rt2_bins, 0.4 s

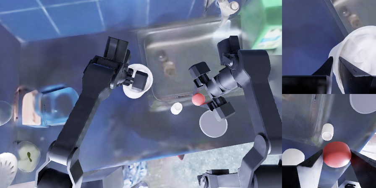R 293 -219 181, -5 29 -96, -95 -30 -4, 36. L 425 25 167, 40 -20 -90, -45 -89 0, 5. Camera 144 3 812, 29 -4 -96, -14 -99 0

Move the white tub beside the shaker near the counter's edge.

0 128 128 128 128 128 128 255 56 92 127 121 131 88 255
